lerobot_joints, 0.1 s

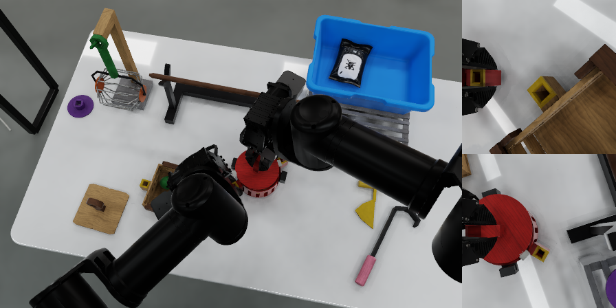R joints -70 -13 93 -71 -159 8 -74, 467 16 104, 1 0 -100, -35 -93 0, 15. L joints -14 7 -36 -100 136 -78 60, 414 72 28, 23 -26 -94, 76 65 1, 21. Camera 142 22 896, 39 7 -92, 18 -98 0
{"right_j1.pos": -70.3, "right_j2.pos": -12.8, "right_j3.pos": 93.2, "right_j4.pos": -70.8, "right_j5.pos": -159.3, "right_j6.pos": 7.6, "right_j7.pos": -73.7, "right_grip.pos": 16, "left_j1.pos": -13.7, "left_j2.pos": 7.5, "left_j3.pos": -36.4, "left_j4.pos": -100.4, "left_j5.pos": 135.8, "left_j6.pos": -78.1, "left_j7.pos": 59.6, "left_grip.pos": 21}

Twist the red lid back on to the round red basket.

{"right_j1.pos": -68.3, "right_j2.pos": -12.9, "right_j3.pos": 92.8, "right_j4.pos": -72.2, "right_j5.pos": -159.2, "right_j6.pos": 0.1, "right_j7.pos": -74.3, "right_grip.pos": 0, "left_j1.pos": -13.6, "left_j2.pos": 7.5, "left_j3.pos": -36.4, "left_j4.pos": -100.3, "left_j5.pos": 135.8, "left_j6.pos": -78.1, "left_j7.pos": 59.7, "left_grip.pos": 8}
